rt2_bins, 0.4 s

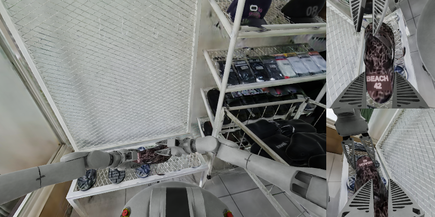R 432 100 207, 39 79 -48, 83 -8 55, 40. L 398 217 151, 60 -35 -72, -80 -20 -57, 73. Base. Camera -127 24 814, 86 5 -51, 4 -100 -4

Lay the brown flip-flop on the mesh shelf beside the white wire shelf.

0 127 131 131 127 126 131 167 120 125 152 128 126 125 186 128 128 128
